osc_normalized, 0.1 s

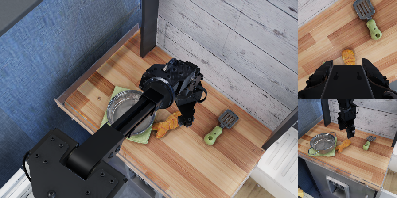R 319 38 76, 3 0 -100, -51 -86 -1, 49. Camera 74 -101 769, 29 26 -92, 66 -75 0

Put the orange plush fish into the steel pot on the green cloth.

[0.000, -0.002, -0.016, 0.000, 0.010, -0.021, -1.00]
